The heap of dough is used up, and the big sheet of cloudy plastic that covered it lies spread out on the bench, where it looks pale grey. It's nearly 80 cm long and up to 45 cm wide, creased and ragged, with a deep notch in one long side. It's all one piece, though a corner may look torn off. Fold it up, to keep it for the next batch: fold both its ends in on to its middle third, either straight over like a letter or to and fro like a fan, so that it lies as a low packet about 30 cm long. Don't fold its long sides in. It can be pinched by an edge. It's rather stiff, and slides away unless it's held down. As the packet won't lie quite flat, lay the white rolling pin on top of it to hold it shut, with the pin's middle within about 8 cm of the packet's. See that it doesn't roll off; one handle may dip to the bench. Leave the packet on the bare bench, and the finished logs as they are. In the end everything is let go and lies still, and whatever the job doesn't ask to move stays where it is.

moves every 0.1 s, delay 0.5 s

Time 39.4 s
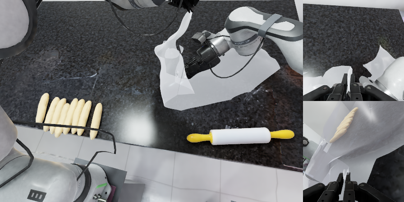C564 R509668364417537459492566575009e601593288 L527622412544585529587469462008e437527302

R529503490491508481491 L524520500493509495491
R530503489490509479491e522465487 L524521499493508495491
R530503488490510478491e521463486 L524521498493507495491
R529503488490511478492 L522522498493507496491
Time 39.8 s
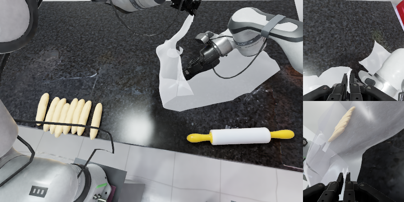C564 R514670364417538460496568573009e603593287 L530626410549585521581464454008e435530305

R521502489493508483492 L516516499495505497491
R520503489494509483492 L515516499495504498491
R519504490495509483492e511469488 L514515498496504499491
R519505490496509483492e511470488 L514515497496504500491
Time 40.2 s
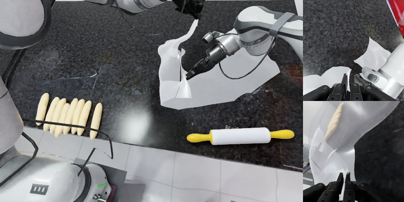C564 R521670364419546463512574566009e607588285 L535631410554584511575459449008e435536311

R516504492497507487492 L512513497497503500491
R515503493498506488492 L511513497497502501491
R514503494498506489492 L509513497497502501491
R514503494498507488492 L509513497497503502491
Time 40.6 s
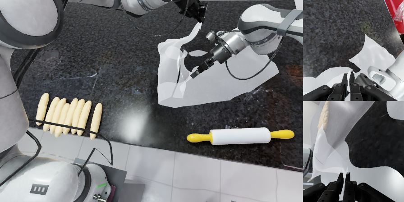C564 R526670362423554465528577557008e611581283 L539635409556583505571455447008e436542316

R515503494497507487492 L508515497497503502491
R517504494497508487492 L508516498497503502491
R516503495498506489492e504482492 L506515498498502503491
R514503496500504492492e505487493 L503513498499502503491
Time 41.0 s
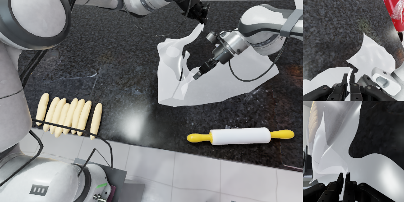C564 R528671361427561468540575552008e613576281 L542637409557582502570453446008e437545317

R512503497500503494492 L501511498499501503491
R508502498501502496492 L500509499500501503491
R506501499501502497492 L500509499500501503491
R506501499501502497492 L500509498500501503491
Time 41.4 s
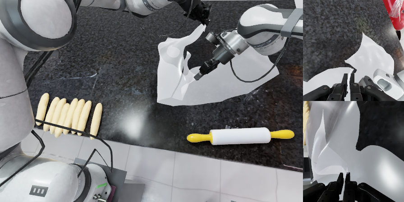C564 R530671360431565469548574547008e613572280 L544639409558582499568451446008e438547319

R505500499 L500508498500501503491
R505499499 L500506498
R504499500 L499504499
R502500501 L499502499
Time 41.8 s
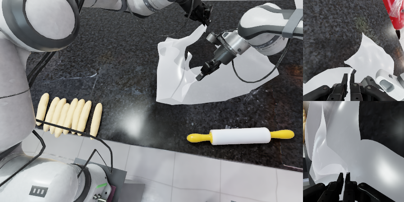C564 R532671359433568470552572546008e613571279 L545640409558582498568450446008e439548319

hold
R499501502
R499501502
R499501502
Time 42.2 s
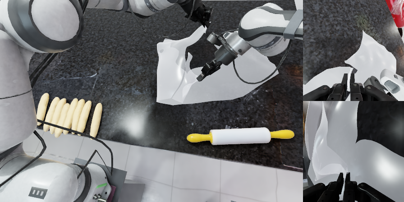C564 R532672359434569471554571546008e614570278 L545641409556583498568452445008e440549319

R499501502
hold
hold
hold
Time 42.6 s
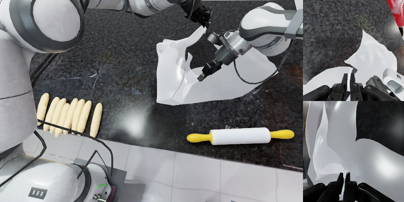C564 R533671359434570471554570546008e614569278 L545642409556583498568453445008e440549319

hold
R499494501500503498492
R498486500499506495492
R498479498499508492492
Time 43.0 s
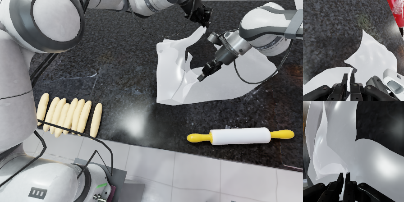C564 R533671359434570471555570546008e614569278 L545642409556583498569452445008e440549319

R498473495499508490493
R500470492499508489493
R502469490499509488493
R505477490499507491493
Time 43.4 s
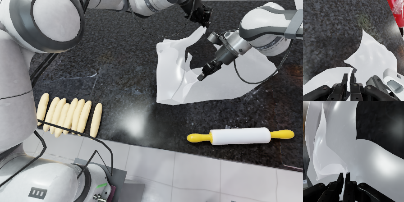C564 R533671359434570473556570545008e614568277 L545642408556583498569452445008e440549319

R507485490499504495493e501477487
R506493488499502498493e504488490
R503498488
R501500488
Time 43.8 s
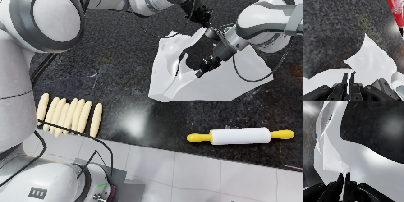C564 R531666361437574477564566540008e613563276 L545642408555583497569452445008e440549319

R500499488
R499498491
R499497494
R499498497
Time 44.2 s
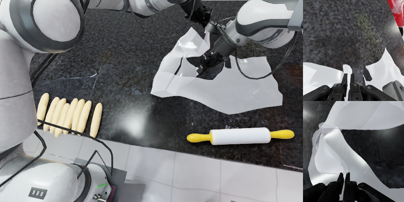C564 R532661361442579481571561536008e611555274 L545642408555583497569452445008e440549319

hold
hold
hold
hold
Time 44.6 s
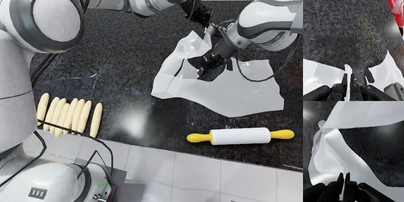C564 R532661359441579480571562535008e612555273 L545642408555583497569452445008e440549319

hold
hold
R499504498495500500493
R499508495490500500493
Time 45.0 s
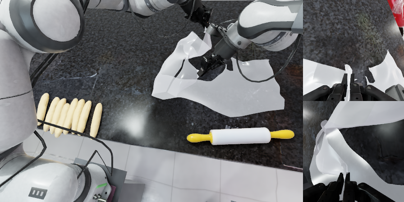C564 R532661358441579480571562535008e612554272 L545642408555583497569452445008e440549319

R498512492486499500493
R497515493483499500493
R495516496483499501493
R493515498484499502493
R493514499486500502493e495534519
R494512499487500503493e497535517
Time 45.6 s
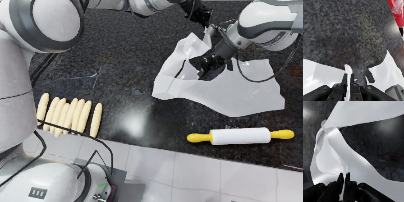C564 R532661357442579479571562533008e612554272 L545642408555583497569452445008e440549319

R495512498487500503493
R496513497487499502493
R496512498489499502493
R497511500493498501493e497527511
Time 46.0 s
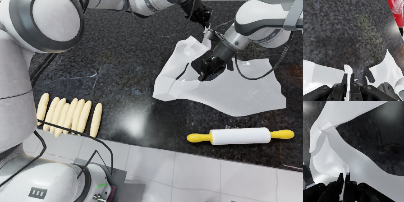C564 R533664354444576468573564525008e609557276 L545642408556583497569452445008e440549319

R498509502495498501493e498522509
R499506502496498501493
R498504502497499501493
R498503502497499501493
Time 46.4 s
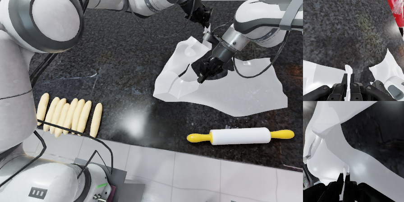C564 R532666352442571460572568516008e609563279 L545642408556583498569452445008e440549319

R497503502
R498502502
R499501502
hold
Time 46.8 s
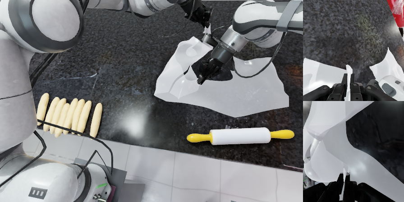C564 R532668352443570457572568514008e609567281 L545642408556583498569452445008e440549319

hold
hold
hold
hold
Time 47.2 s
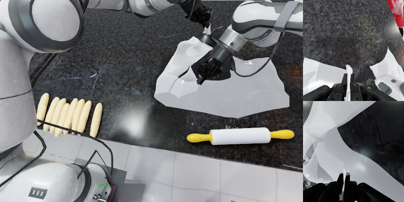C564 R531669352442568455571569513008e608569282 L545642408556583498569452445008e440549319

hold
hold
hold
hold
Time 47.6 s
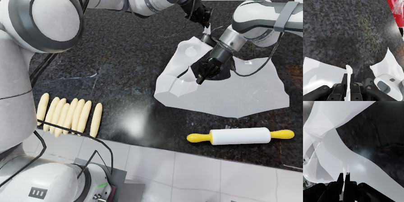C564 R531669353442568455571569513008e608570282 L545642408556583498569452445008e440549319

R501500498500500500540
R501500498500500500540
R501500498500500500540
R501500498500500500540
R501500498500500500531
R501500498500500500523
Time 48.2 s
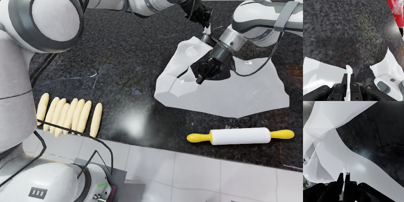C564 R531669353442568455571569513008e608570282 L545642408556583498569452445008e440549319

R501500499500500500514
R501499499501500500505
hold
hold
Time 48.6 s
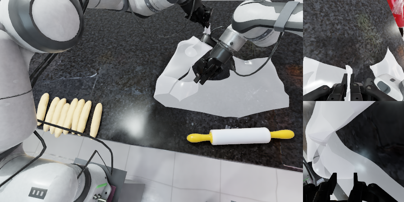C564 R531669353442568455571569513040e608570282 L545642408556583498569452445008e440549319

hold
hold
R498501502
R498501502
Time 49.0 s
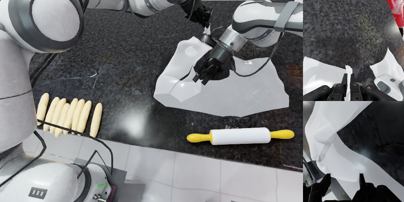C564 R531669352442568455571569513058e608570282 L545642408556583498569452445008e440549319

R498501502
R511492501502505499500
R523484501504510499500
R536475499505514498500
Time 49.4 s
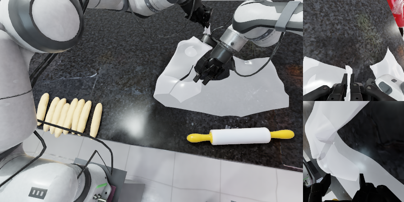C564 R531668352442568455571569513058e609569281 L545642408556583498569452445008e440549319

R543469497505517498500
R545469495504519497500
R543473495504520497500
R533479495504517497500e521471461
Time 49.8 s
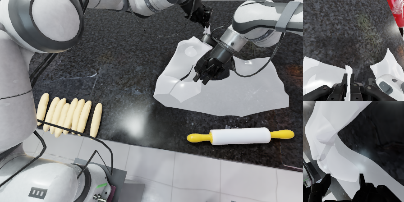C564 R532668353442569457572568513058e610568280 L545642408556583498569452445008e440549319

R531481497504517497500e517475462
R531481500504518497500
R530483501504517497500
R534482502504517497500
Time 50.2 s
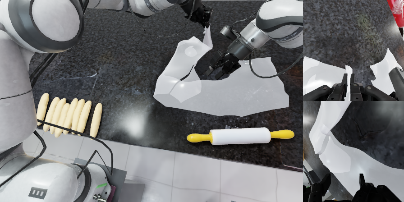C564 R546660355437573472574567506058e619559270 L545642408556583498569452445008e440549319

R534481503504517498500
R533481503504517498500
R522485502502512499500
R518487501502511499500
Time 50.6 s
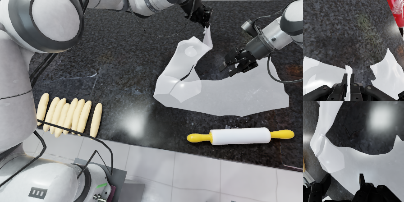C564 R557655355436576488577564497058e625552258 L545642408556583498569452445008e440549319

R514488503502510499500
R513488504502509500500
R512489504501508500500
R511489504501507500500
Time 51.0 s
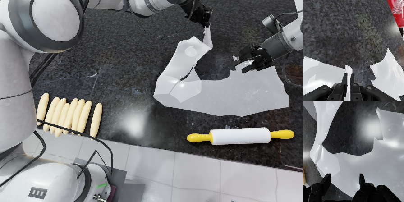C564 R567651356437578501577563489058e627547249 L545642408556583498569452445008e440549319

R509490504501507500500
R507490504501507501500
R507490504500506501500
R507491504500506501500
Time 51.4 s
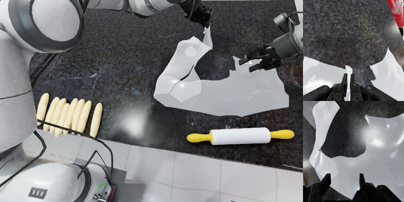C564 R574649356439579510577562484058e628543243 L545642408556583498569452445008e440549319

R506491504500505501500
R503492504500504501500
R500493504500503501500
R499494504
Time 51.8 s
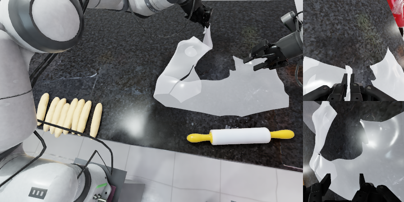C564 R577647356441579514577561481058e628542241 L545642408556583498569452445008e440549319

R499494504
R499494504
R500494503
R500496502
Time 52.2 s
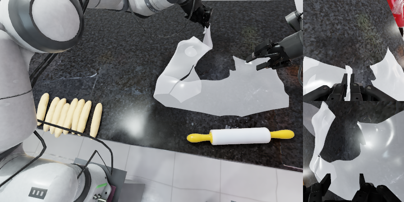C564 R579647357441579516577561479058e627541240 L545642408556583498569452445008e440549319

R501498502
hold
hold
hold
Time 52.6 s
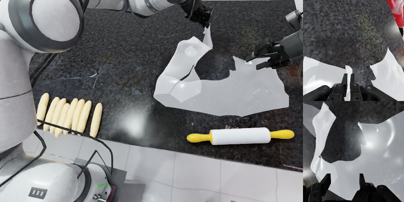C564 R579646357441579517576561478058e627540239 L545642408556583498569452445008e440549319

R510502503499499496500 L510504493501503500491
R520505504498498492500 L520508486503506500491
R529508506497497488500 L529512479504509500491
R535511505496496485500 L534515477505510500491
R536513505495495483500 L535518479506510500491
R536513505494495483500 L533521483506510501491
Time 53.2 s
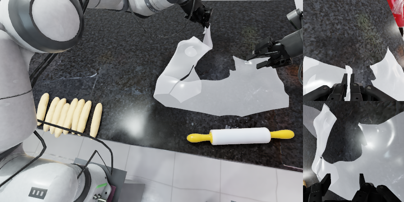C564 R579645357441579517576561477058e627540239 L545642408556583497569452445008e441549319

R536513505494494483500 L530523487505510502491
R537512506494494483500 L528525490505510503491
R538512506494495483500 L526527494504510504491
R538512505494495483500 L524529495503510504491
